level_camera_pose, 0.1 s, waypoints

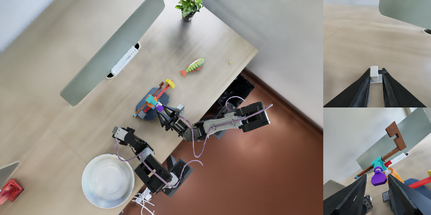R -3 928 81, -73 0 68, 55 59 59, 45. L -257 1136 -20, -77 49 40, 46 -1 89, 22. Camera 1176, 0 100 10, 100 0 0
R499732270427500568555559559045 L436784245423549540546499589022

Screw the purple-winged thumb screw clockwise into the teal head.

R499732270427500568568504573046 L436785244422550538544500590022
